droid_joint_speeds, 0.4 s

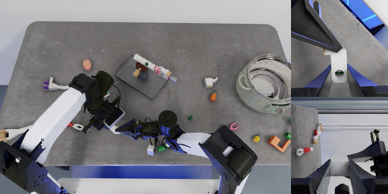R joints 43 107 41 65 -51 -93, 229 87 156, -7 100 -4, 1 4 100, 23. L joints -29 97 89 -82 16 106, 248 119 163, -18 -23 -96, -73 68 -2, 20. Camera -1 4 928, 43 -2 -90, 0 -100 2

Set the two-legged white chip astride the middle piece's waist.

[0.00, 0.00, 0.00, 0.00, 0.03, 0.01, 1.00, 0.00, 0.00, 0.00, 0.00, 0.00, 0.00, 0.63]
